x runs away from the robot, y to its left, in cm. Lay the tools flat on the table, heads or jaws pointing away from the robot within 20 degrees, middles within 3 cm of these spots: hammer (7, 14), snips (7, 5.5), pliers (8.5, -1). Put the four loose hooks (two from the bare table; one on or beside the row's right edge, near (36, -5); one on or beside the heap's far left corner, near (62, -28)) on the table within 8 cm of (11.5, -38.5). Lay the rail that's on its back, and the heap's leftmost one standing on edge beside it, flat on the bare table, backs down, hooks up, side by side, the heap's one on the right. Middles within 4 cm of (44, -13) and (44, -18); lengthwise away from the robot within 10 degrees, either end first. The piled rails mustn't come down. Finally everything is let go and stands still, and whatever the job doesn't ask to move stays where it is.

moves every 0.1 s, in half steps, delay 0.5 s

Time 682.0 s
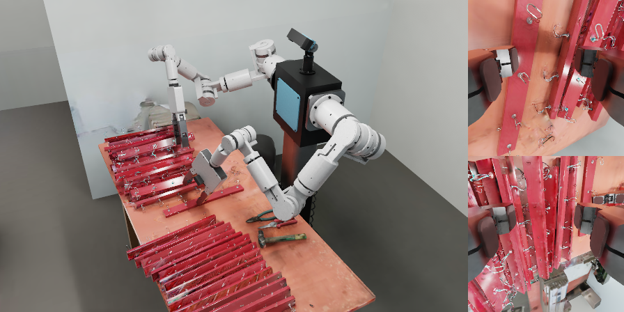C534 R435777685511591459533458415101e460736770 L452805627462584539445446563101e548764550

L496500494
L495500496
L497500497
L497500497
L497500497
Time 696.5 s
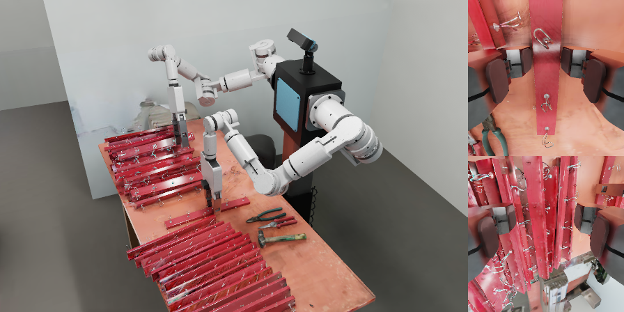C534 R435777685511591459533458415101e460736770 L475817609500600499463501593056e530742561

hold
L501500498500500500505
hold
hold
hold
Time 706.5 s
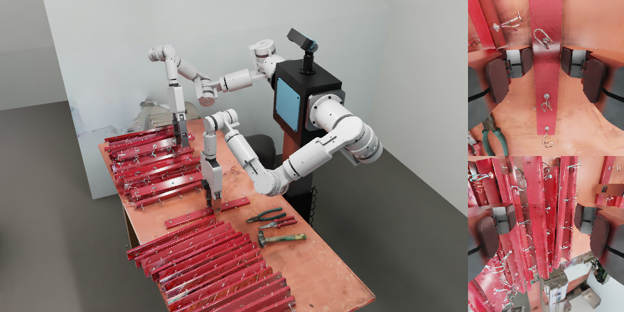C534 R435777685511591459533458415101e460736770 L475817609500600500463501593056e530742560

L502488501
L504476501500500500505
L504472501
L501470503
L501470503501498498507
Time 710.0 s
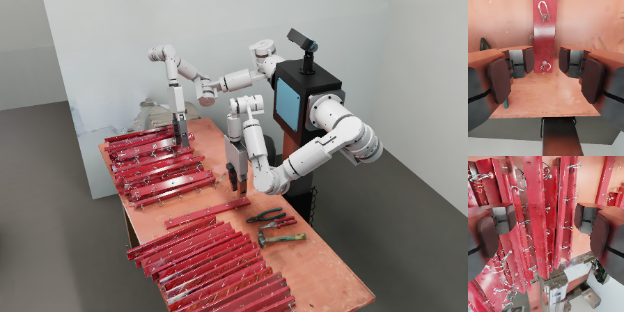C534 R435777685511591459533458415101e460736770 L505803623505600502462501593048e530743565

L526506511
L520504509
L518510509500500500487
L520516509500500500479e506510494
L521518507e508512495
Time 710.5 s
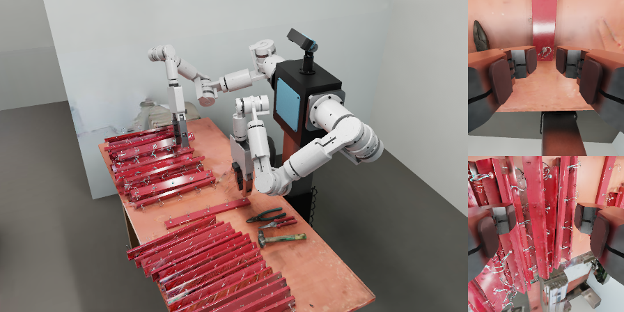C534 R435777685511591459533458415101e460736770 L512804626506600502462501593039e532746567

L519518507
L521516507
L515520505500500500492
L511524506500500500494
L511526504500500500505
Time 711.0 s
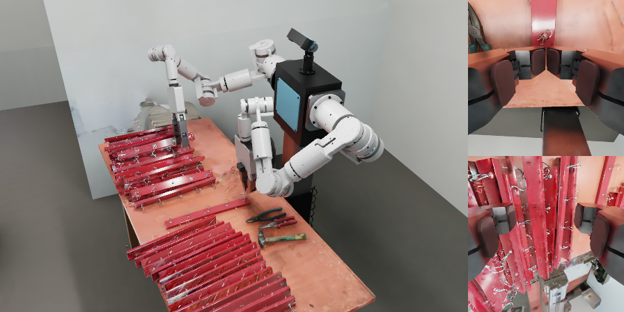C534 R435777685511591459533458415101e460736770 L517807628507600501463501593017e533749568

L511520504
L507522505503500499506
L501526503
L501526498e524530515
L495516496500500500506e515518512
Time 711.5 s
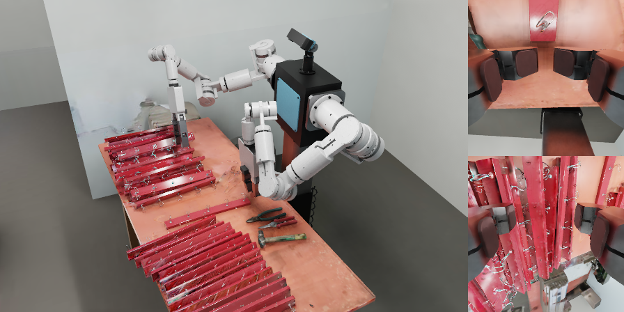C534 R435777685511591459533458415101e460736770 L521812629507600502462501593009e536753568

L487506495
L478502490
L474500489
L484500492
L484500492
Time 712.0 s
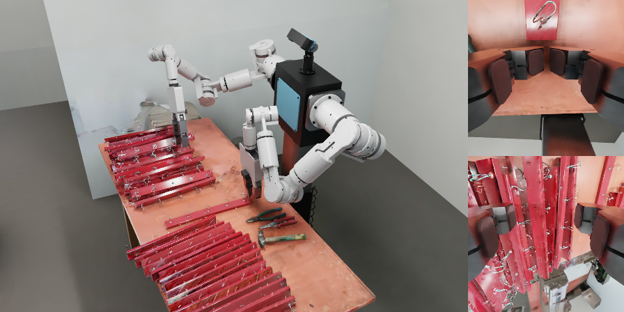C534 R435777685511591459533458415101e460736770 L522818630507600503463500593013e541760571

L476500489497500501500
L473500486497500501506e497496501
L478500490e499500502
L479500493499498502500
L474500489
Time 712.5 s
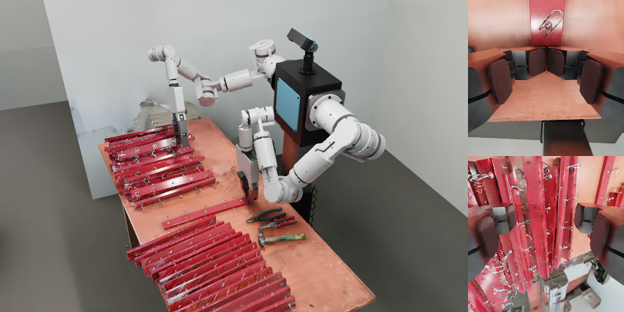C534 R435777685511591459533458415101e460736770 L518818628507600502463500593010e541760570

L472500488
L478500490499500502506
L479500488
L477500487
L474500489
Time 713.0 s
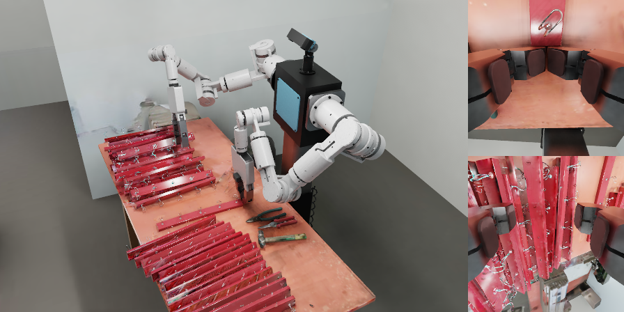C534 R435777685511591459533458415101e460736770 L512819625506600501463501593009e540758569

L478500490499500502500
L480500491
L482500491
L482498491
L486500493499500502505e501502503
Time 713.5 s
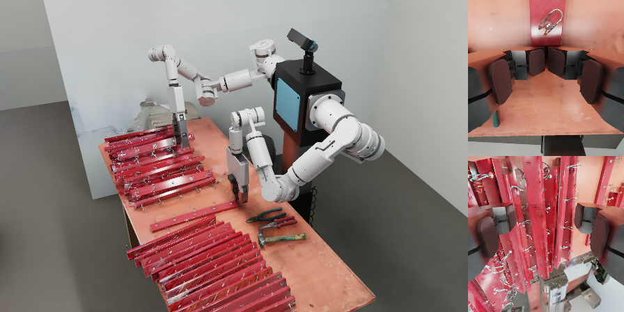C534 R435777685511591459533458415101e460736770 L505819622505600501463501593011e538756567

L488500493e502504505
L489500496
L491500497
L493500495
L491500495499500502506
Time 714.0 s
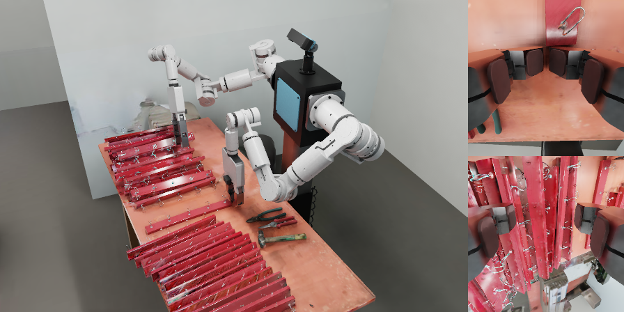C534 R435777685511591459533458415101e460736770 L500818620504600500463501593012e537754566

L491500497
L492500497
L492500497
L494500498
L495500496
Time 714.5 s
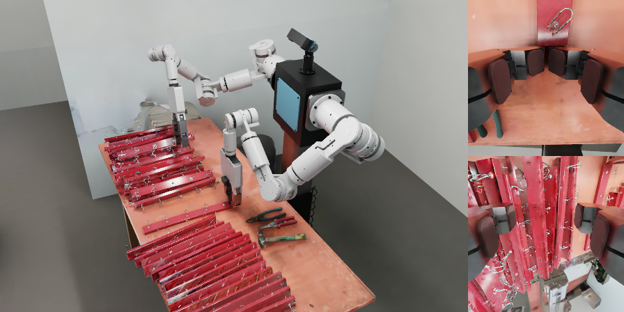C534 R435777685511591459533458415101e460736770 L498819619503600500463501593012e537754566

L494500498500500500506
L494500498
L494500498
L496500499
L497500497
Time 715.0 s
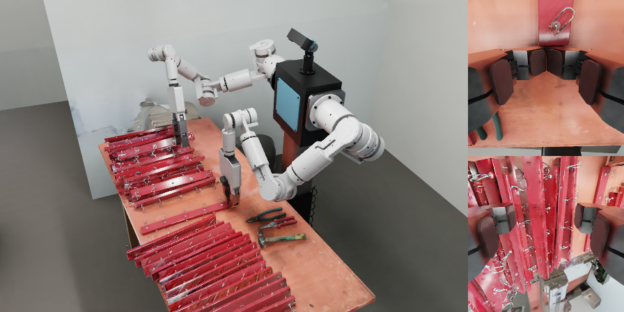C534 R435777685511591459533458415101e460736770 L496819618503600500463501593012e537754566

L495500496
L494500498500500500505
L494500498
L494500498
L496498499
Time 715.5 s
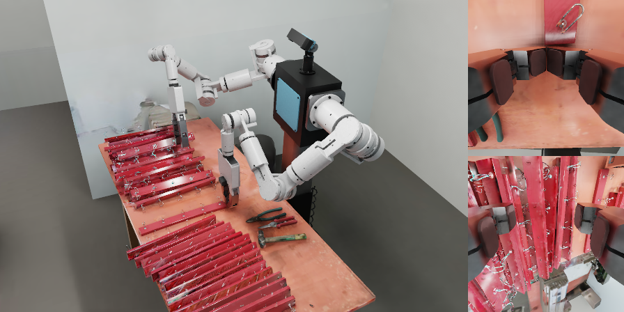C534 R435777685511591459533458415101e460736770 L495819618503600500463501593011e536753565

L498498499499500502506
hold
hold
hold
hold
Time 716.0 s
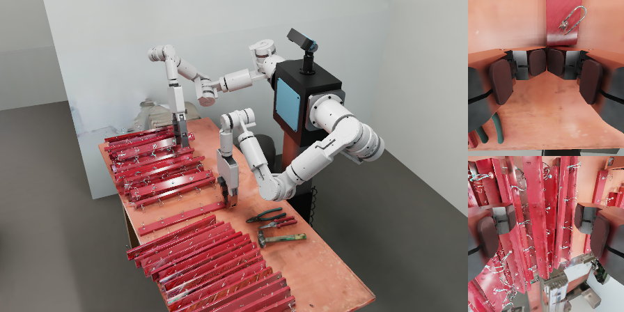C534 R435777685511591459533458415101e460736770 L494819617503600500463501593012e536753565

hold
L498500499500500500506
hold
hold
hold
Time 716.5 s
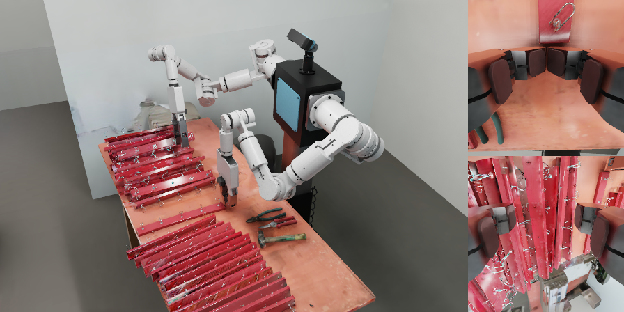C534 R435777685511591459533458415101e460736770 L493818617502600500463501593009e536752565

hold
hold
hold
L500500500500500500506
hold
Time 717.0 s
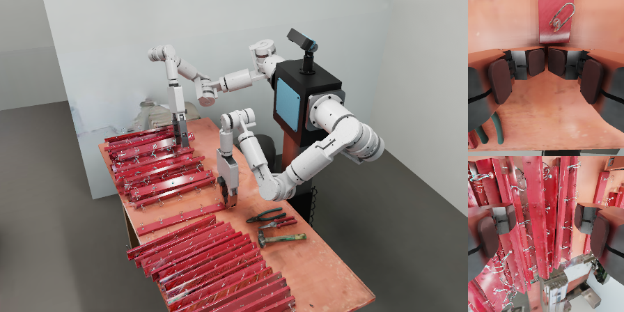C534 R435777685511591459533458415101e460736770 L493818617502600500463501593011e536752565

hold
hold
hold
hold
hold
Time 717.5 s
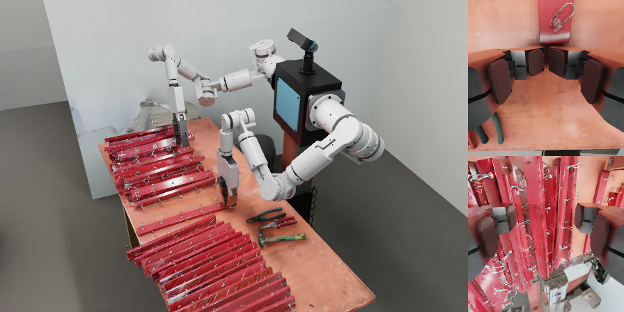C534 R435777685511591459533458415101e460736770 L493818617502600500463501593013e536752565

L500500500500500500506
L500500500500500500506
hold
hold
hold
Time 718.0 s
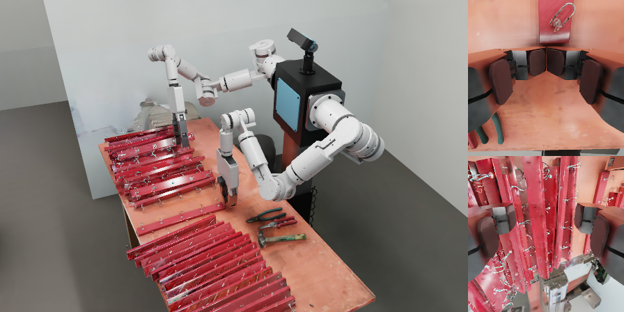C534 R435777685511591459533458415101e460736770 L493818617502600500463501593010e536752565

hold
L500500500500500500505
hold
hold
hold
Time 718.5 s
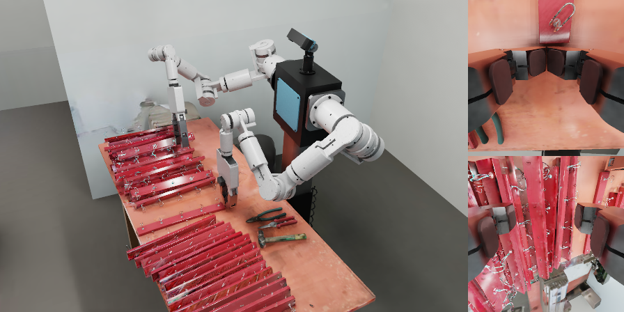C534 R435777685511591459533458415101e460736770 L493818617502600500463501593011e536752565

hold
hold
L500500500500500500506
hold
hold
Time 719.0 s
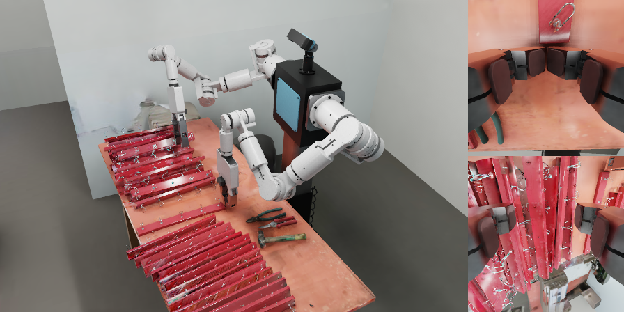C534 R435777685511591459533458415101e460736770 L493818617502600500463501593010e536752565

hold
hold
hold
L500500500500500500506
hold
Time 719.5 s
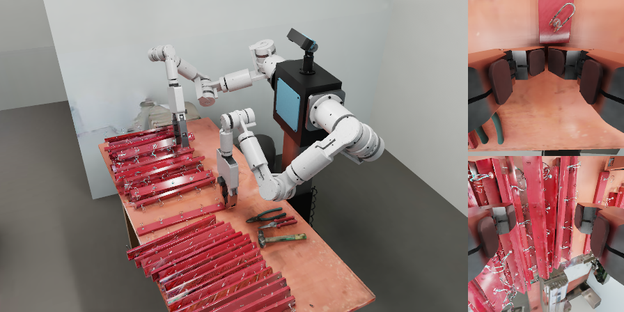C534 R435777685511591459533458415101e460736770 L493818617502600500463501593011e536752565

hold
hold
hold
hold
hold
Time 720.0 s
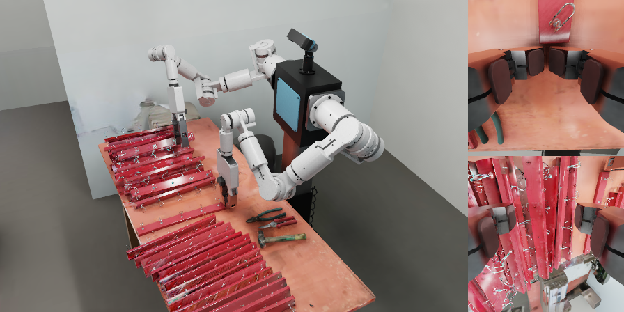C534 R435777685511591459533458415101e460736770 L493818617502600500463501593013e536752565

L500500500500500500506
hold
hold
hold
hold
hold
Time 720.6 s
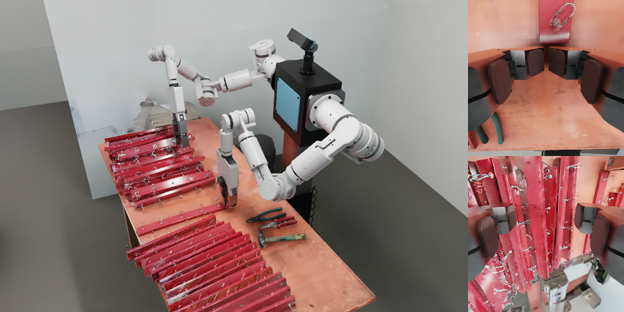C534 R435777685511591459533458415101e460736770 L493818617502600500463501593013e536752565

hold
L500500500500500500506
hold
hold
hold
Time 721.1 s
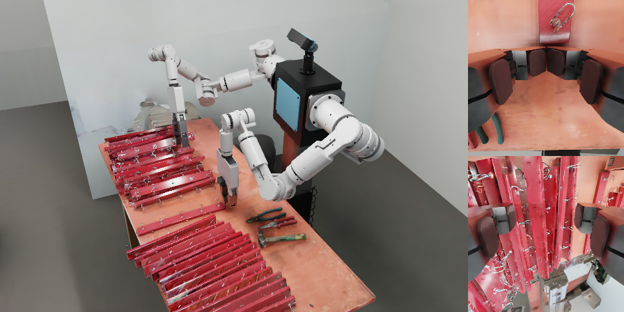C534 R435777685511591459533458415101e460736770 L493818617502600500463501593010e536752565

hold
hold
L500500500500500500506
hold
hold
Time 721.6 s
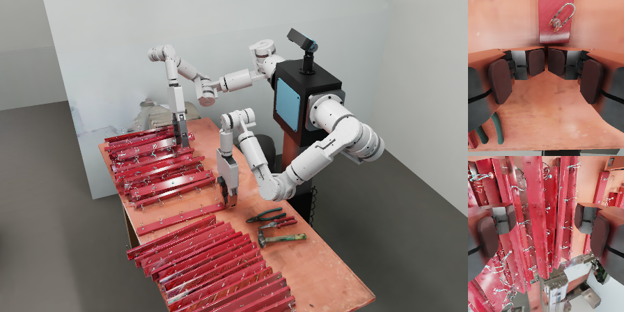C534 R435777685511591459533458415101e460736770 L493818617502600500463501593011e536752565

hold
hold
hold
L500500500500500500506
hold
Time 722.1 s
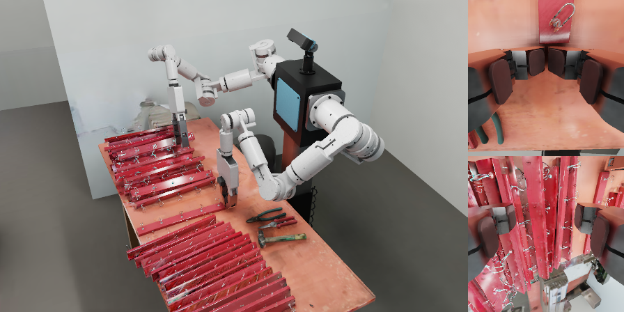C534 R435777685511591459533458415101e460736770 L493818617502600500463501593011e536752565

hold
hold
L500500500500500500505
hold
hold
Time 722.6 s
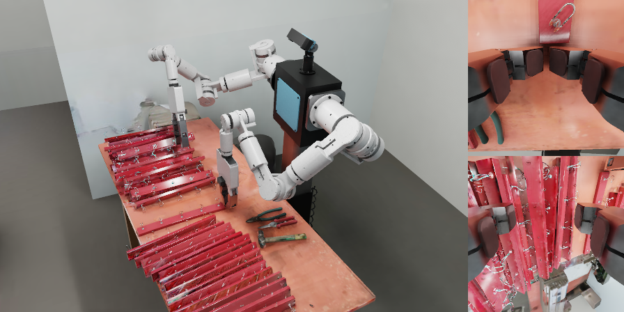C534 R435777685511591459533458415101e460736770 L493818617502600500463501593011e536752565

L514478503
L528456506500496500500
L519430500499494502516
L507410492499494502519
R507506475509500505500 L495412466501494503516
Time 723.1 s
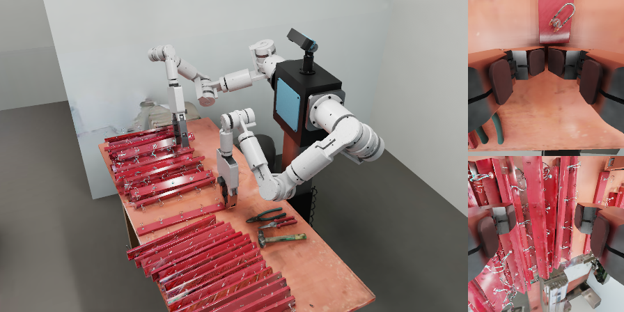C534 R435777685511591459533458415101e460736770 L493818617502600500463501593012e536752565

R512512449515500512500 L491422443501494504512e478454456
R516514438515498516500 L487446417499492504514e487458425
R516514438515498516500 L482462398499492504512
R516514438516496514500e515504395 L483470394499492502514
R517512434514496514500 L484470397499492502510
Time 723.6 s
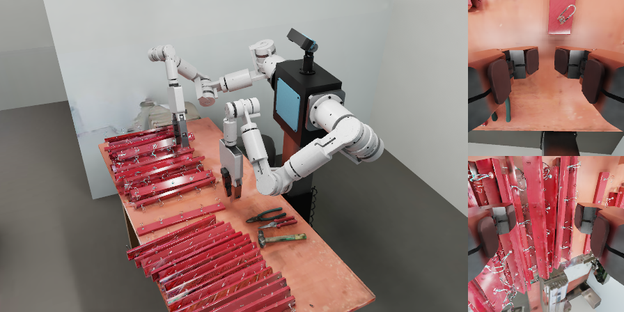C534 R436777685511591460533459415101e460736768 L497803615501600499459501591031e533748567

R521510429514498514500 L485472395497492501514e510466412
R520512433516498514500 L485472395497492503513e513464411
R523514432514496514500 L482470391499492504514
R523514432514496514500 L485470395499492502510
R519516437516498514500 L485470395499492502514
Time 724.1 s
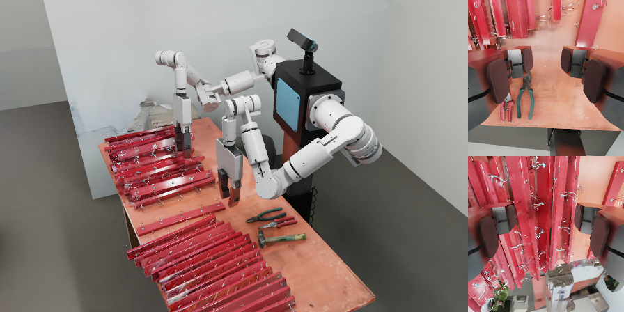C534 R438782670498597474538477410101e461734748 L494791592499600499453500588057e531740551

R521520435516498514500 L484470397499492502510
R518528438510496512500 L485470395499492502515
R514534443505496510500 L485470395499492502511
R508542454501498509500e507504498 L493484438497494501500
R505548457500498506500e498502506 L499494480
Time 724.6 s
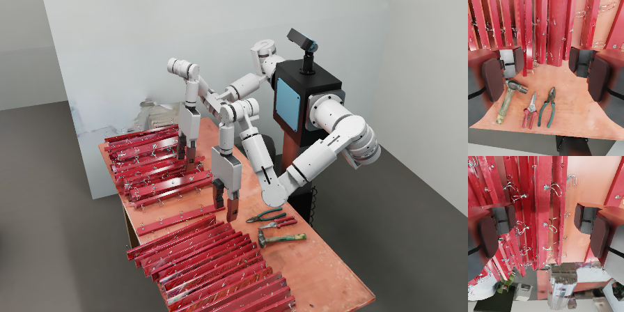C534 R441785653485598488540495409101e472735721 L490783565497600498448501585084e535733533

R497528480
R500510500
hold
hold
hold
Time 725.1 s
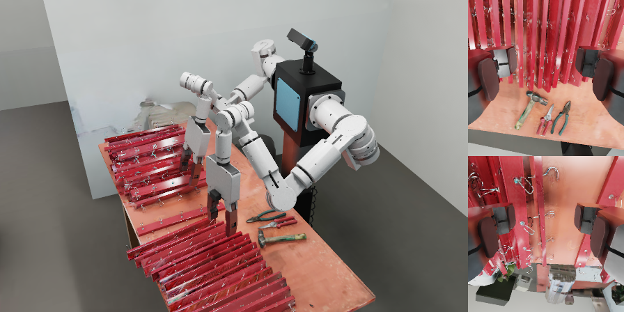C534 R445794638475597493543504410101e480735710 L487777543497600496443501582101e540726521

hold
R496510499505500504484
R492520497509498505484
R490526498511498506491e493478495
R491526497511498506484e491474497
R489524502509498505500
R493526502506500502491
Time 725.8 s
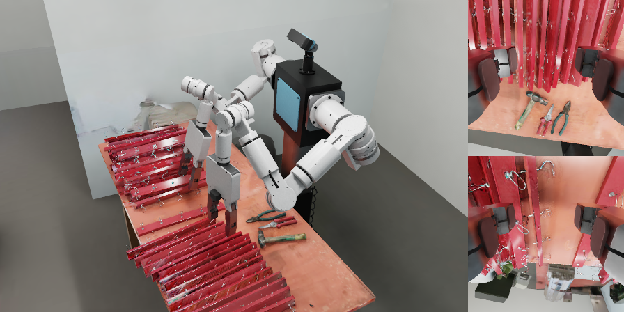C534 R445796637474596493543505410088e480735710 L487777543497600496443501582102e540726521

R498518499504500501492
R499518502e484488514
R499524504e480492520
R490518509
R496512505
